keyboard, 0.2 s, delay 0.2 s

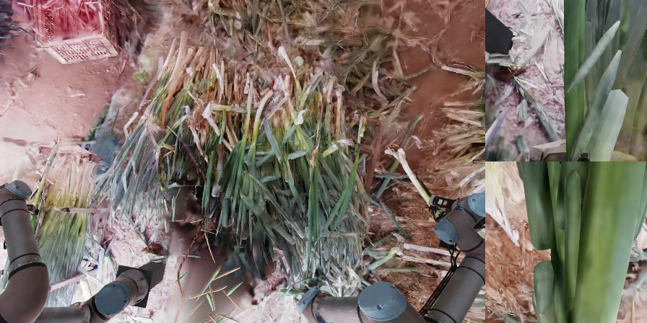R 820 1319 1, 18 98 -9, -82 10 -56, 12. L -904 1370 10, 22 96 -19, -97 23 -1, 10. Camera 1937, 0 99 17, 100 0 0

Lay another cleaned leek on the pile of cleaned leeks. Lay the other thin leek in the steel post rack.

R> d40 f5 s43 k2 q7 x11 L> a20 f5 s43 k1 l1 x9
